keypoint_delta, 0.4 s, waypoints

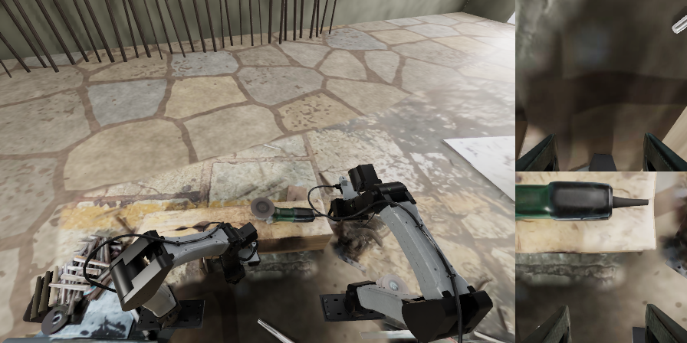R 287 641 354, -17 94 28, 98 16 7, 47. L -70 831 212, 5 98 -20, 38 -21 -90, 54. Camera 1002, 2 76 65, 100 -2 0

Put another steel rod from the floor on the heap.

R500500500495499500504500501 L589544412478498487547500507
